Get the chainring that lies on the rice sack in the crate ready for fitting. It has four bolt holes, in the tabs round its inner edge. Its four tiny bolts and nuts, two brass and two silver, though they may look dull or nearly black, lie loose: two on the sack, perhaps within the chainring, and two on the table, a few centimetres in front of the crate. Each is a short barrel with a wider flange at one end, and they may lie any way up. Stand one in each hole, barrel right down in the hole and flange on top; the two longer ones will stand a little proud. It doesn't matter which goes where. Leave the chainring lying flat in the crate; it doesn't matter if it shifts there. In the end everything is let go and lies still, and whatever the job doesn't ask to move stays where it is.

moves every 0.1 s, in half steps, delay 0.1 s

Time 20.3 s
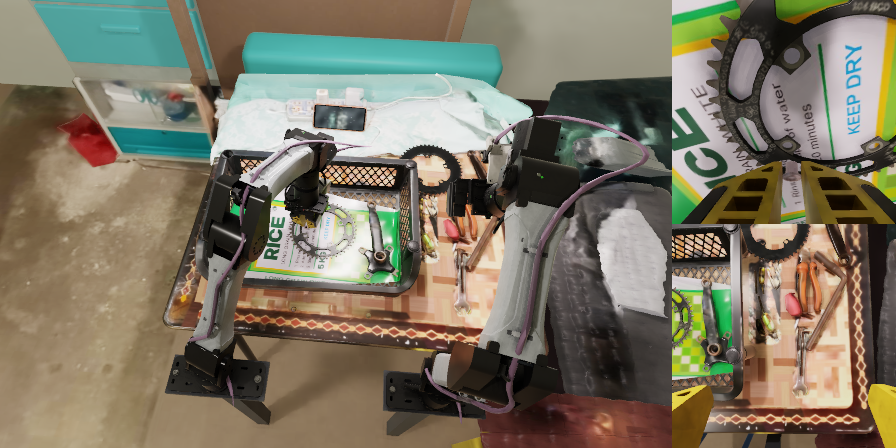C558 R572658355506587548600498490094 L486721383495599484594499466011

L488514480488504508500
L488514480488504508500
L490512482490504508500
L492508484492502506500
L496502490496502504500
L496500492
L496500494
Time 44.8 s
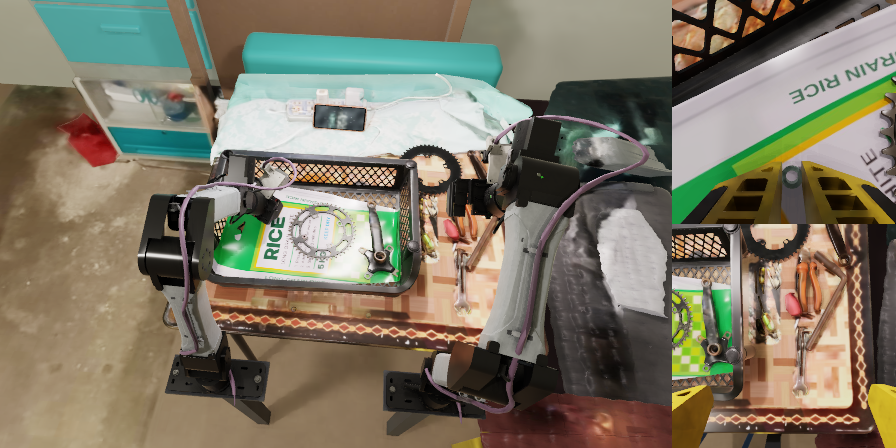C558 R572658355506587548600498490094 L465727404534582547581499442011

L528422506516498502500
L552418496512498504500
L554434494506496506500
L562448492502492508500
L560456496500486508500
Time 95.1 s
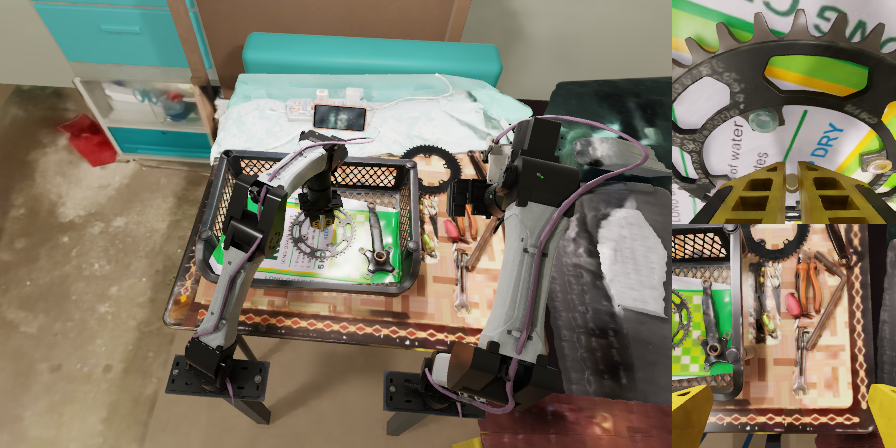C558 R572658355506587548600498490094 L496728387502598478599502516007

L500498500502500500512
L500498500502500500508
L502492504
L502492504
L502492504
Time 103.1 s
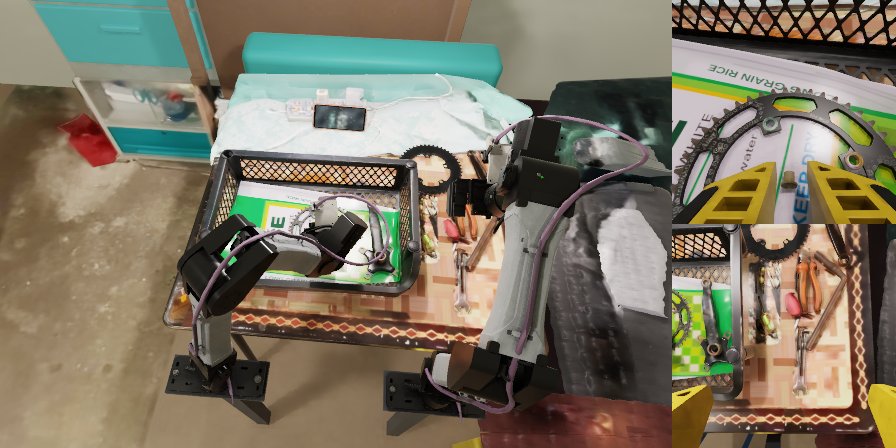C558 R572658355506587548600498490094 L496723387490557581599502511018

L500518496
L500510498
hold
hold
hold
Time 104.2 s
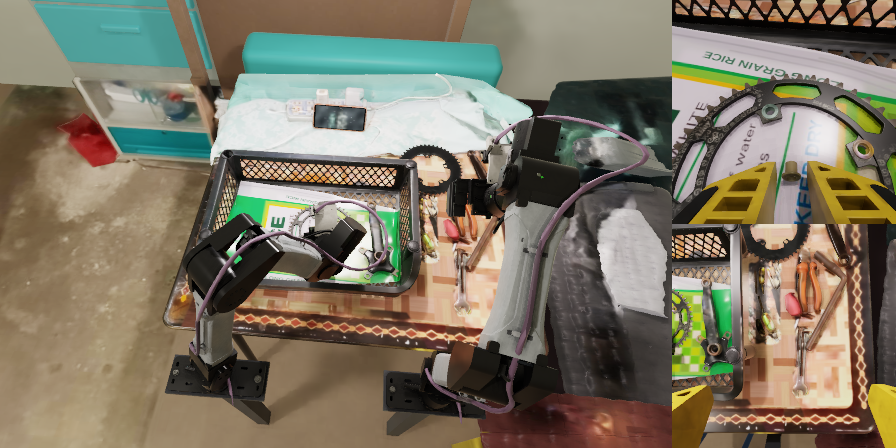C558 R572658355506587548600498490094 L496727386490557581599503511018

hold
hold
hold
L500498500502498498495
L500498500502498498495
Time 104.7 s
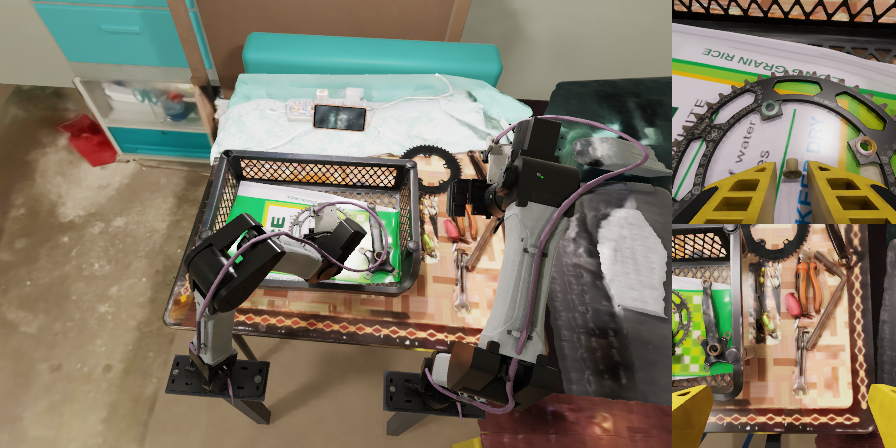C558 R572658355506587548600498490094 L496727386490557581599502511016

L500500500500498500493
L498500502500498500494
L498498502500498500495
L498498502500498500495
L498500502500498500495
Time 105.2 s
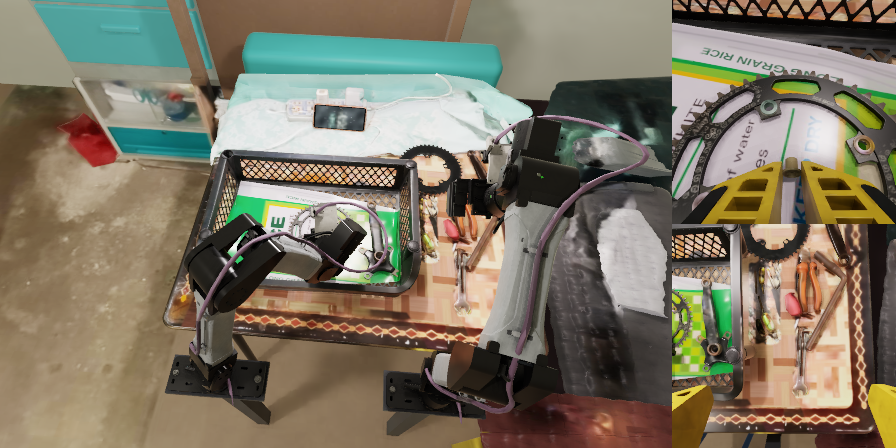C558 R572658355506587548600498490094 L496727386490557581599502511011

L498500502500498500495
L498498502500498500506
hold
hold
hold
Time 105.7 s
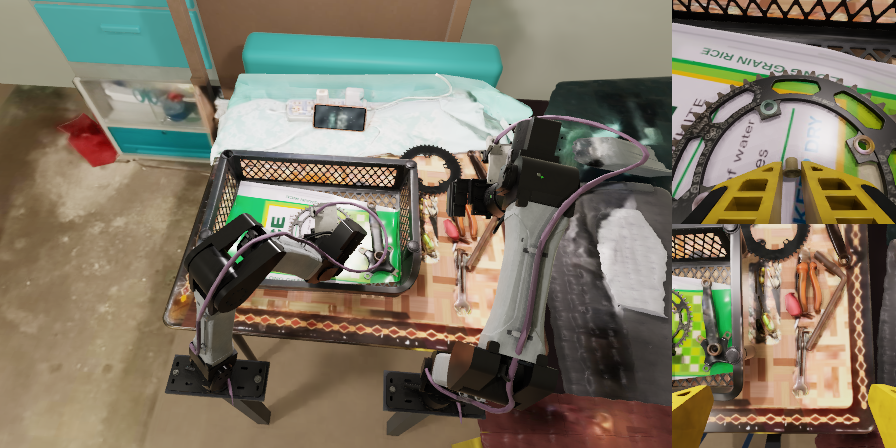C558 R572658355506587548600498490094 L496727386490557581599502511011

hold
L500486504502498498500
L502474506506498494500
L504454508510498490500
L508436510512498486500
L514434504498504484500
L518442498480508484500
L522454492464512484500
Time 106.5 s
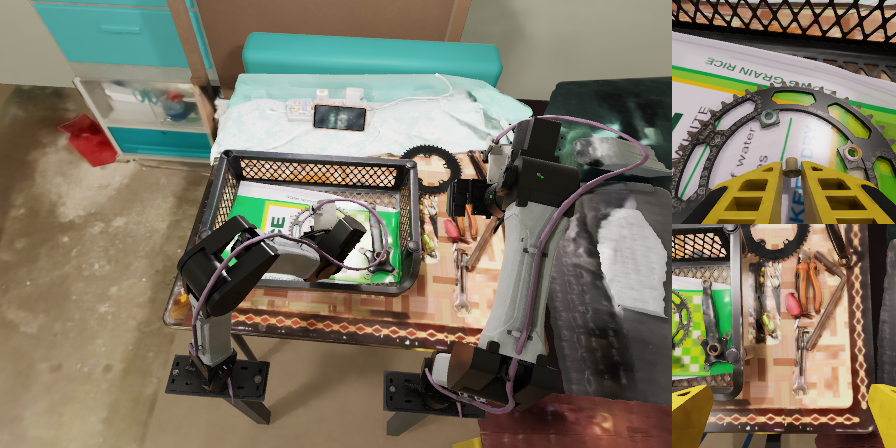C558 R572658355506587548600498490094 L498722385494558581600497510011

L520466486454514486500
L508476478448514492500
L502482468444514496500
L502484464442512496500
L500484462442512496500
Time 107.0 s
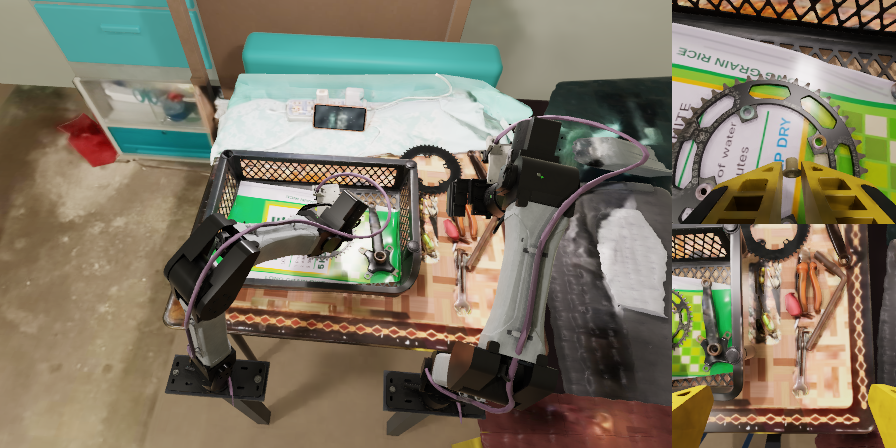C558 R572658355506587548600498490094 L501716384503580560600494504011

L498488462440512498500
L496498458438512502500
L494508456436514504500
L492510450436516506500
L492506450436516504500
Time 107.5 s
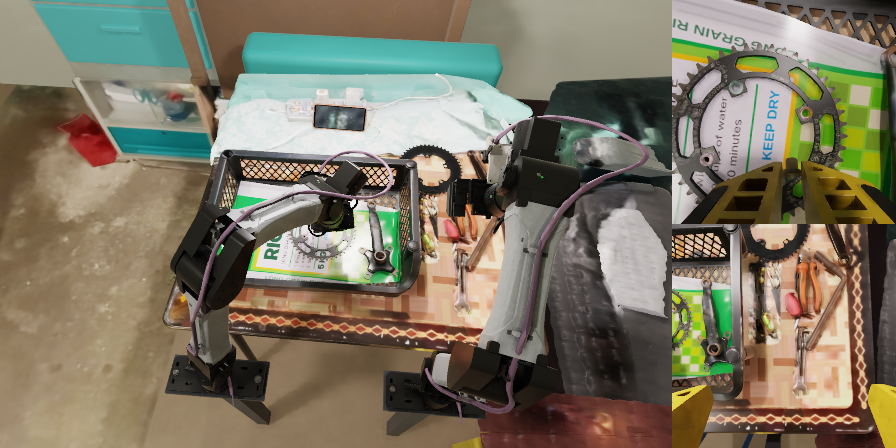C558 R572658355506587548600498490094 L503714381506595531600494501011

L494500450438516504500
L494500450438516504500
L494500450438518504500
L492502448436516504500
L492500446436516504500
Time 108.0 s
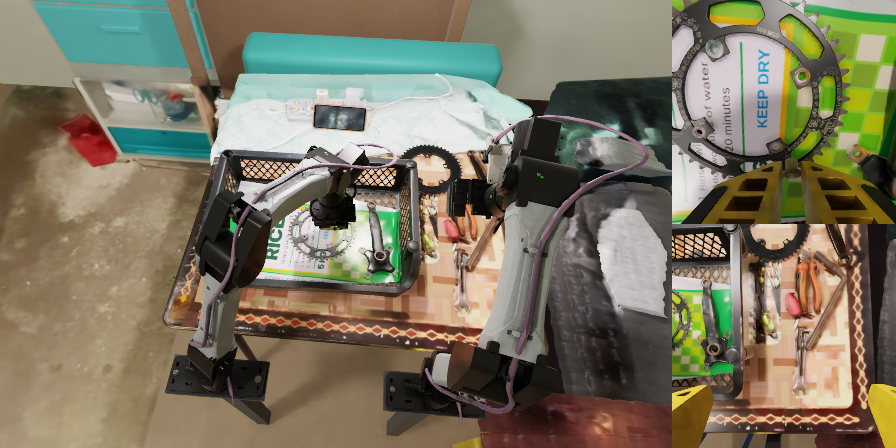C558 R572658355506587548600498490094 L504715378505600502600495496011

L490512450444514504500
L490518454456512504500
L488520462466508502500
L488514476478506502500
L488506490488504502500
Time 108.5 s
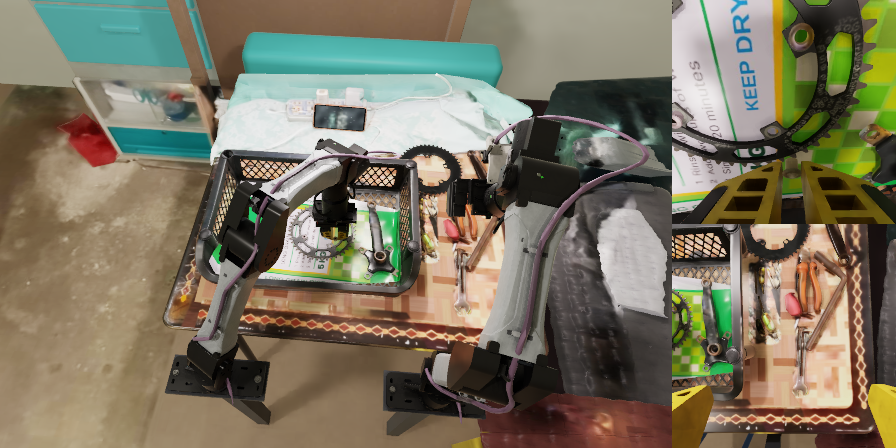C558 R572658355506587548600498490094 L504720373501598480600497491011

L486504496494502504500
L486504500496502504500
L484508502496502506500
L482512504498502508500
L484510502498502506500
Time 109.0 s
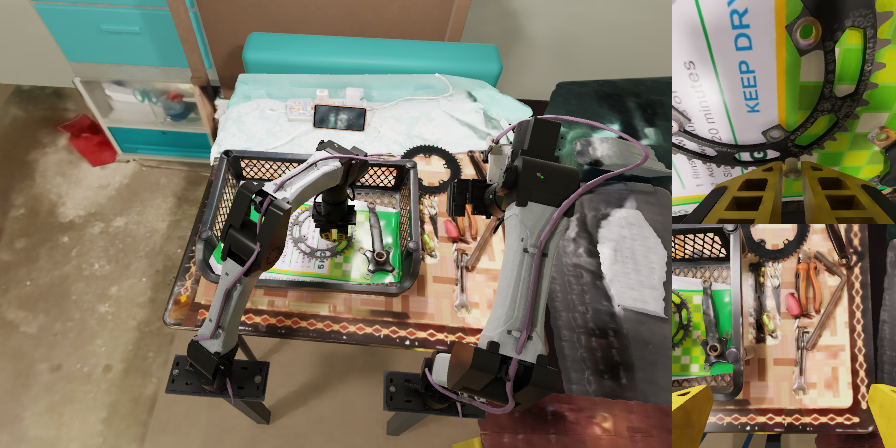C558 R572658355506587548600498490094 L503722373499598480600499490011

L486504502
L488502498
L486502496494502502500
L486502496494502502500
L486502494494502502500
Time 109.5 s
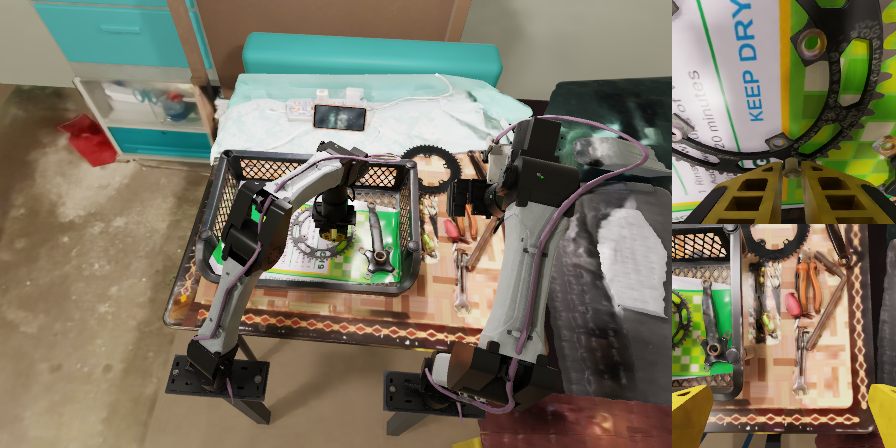C558 R572658355506587548600498490094 L503722374498598481599500490011

L488500494494500504500
L488502494494500504500
L488500494494500504500
L488500494494500502500
L488500494494500502500
L488500494494500502500
L488500494494500502500
L488500494494500502500
L488500494494500502500
L492500492494500502500
L494500492
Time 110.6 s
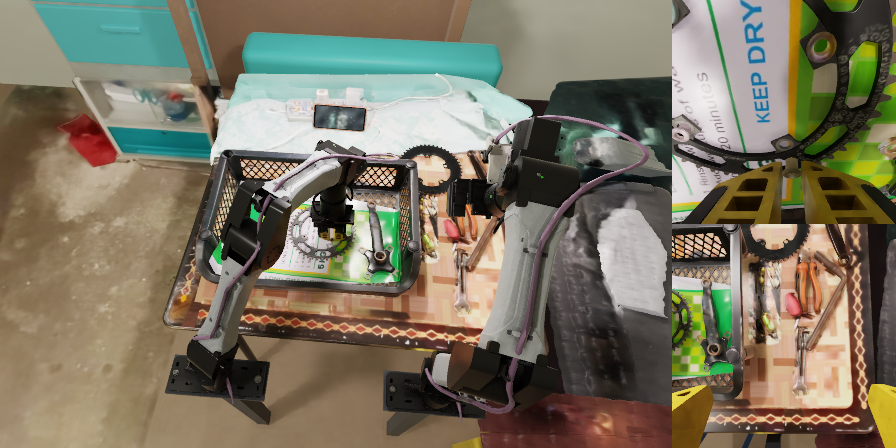C558 R572658355506587548600498490094 L502722374498598480600500490011

L498502492
L498502494
L498502494
L498502494
L498500494
L498500494
L498500494
L498500496
L500500496
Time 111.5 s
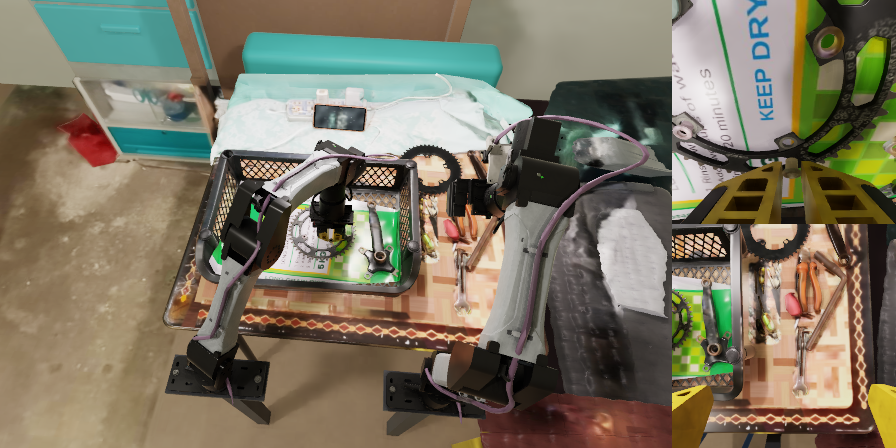C558 R572658355506587548600498490094 L501723374497598479599501490011

L498506496
L498512496
L496518494
L496520496
L498516498
L502508502
L502506502
L500506500
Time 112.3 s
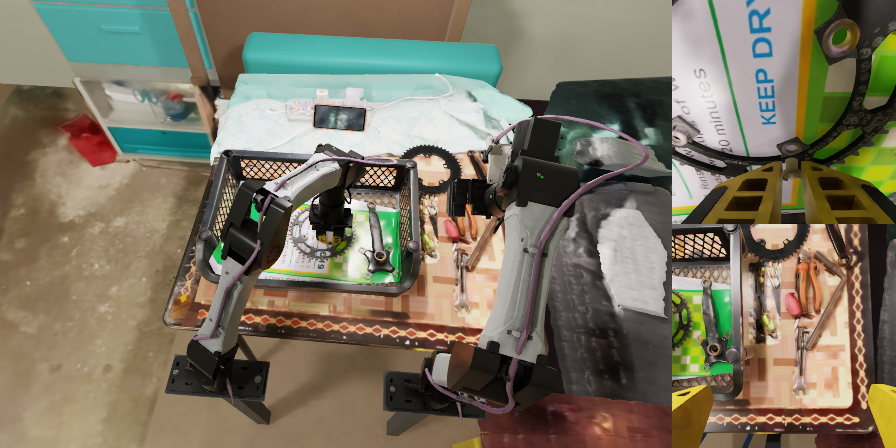C558 R572658355506587548600498490094 L501724373497598478599501490011

L500506500
L500504500
hold
hold
hold
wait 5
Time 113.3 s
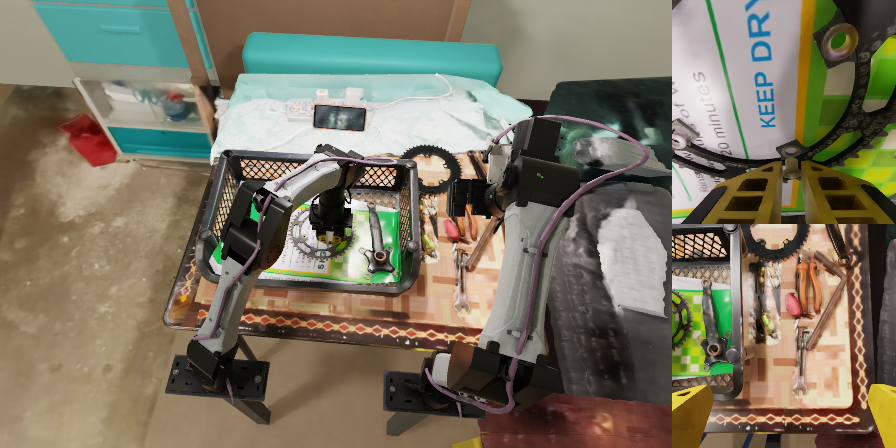C558 R572658355506587548600498490094 L501725373497598479599501490011

hold
hold
hold
L500502500
L502504502
L502504502
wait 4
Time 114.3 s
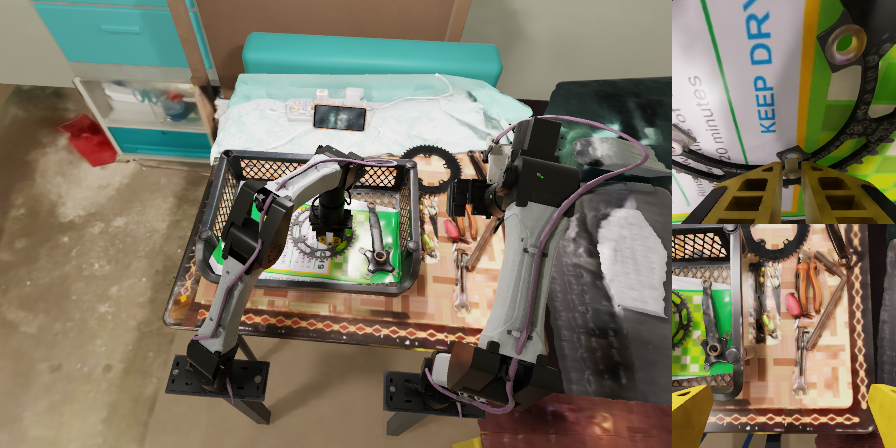C558 R572658355506587548600498490094 L501726374497598478599501490011

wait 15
L500504500
L500508500
L500508500
L498506498
L498506496
L498506496
L496506496
L496506496
L496506496
L496506496
L498506496
L498506496
L498506496
L498506496
L498506494
L498506496
L496506494
L496506494
L496506494
L496506494
L496506494
L496506494
L496506494
L496506494
L496506494
L494504490
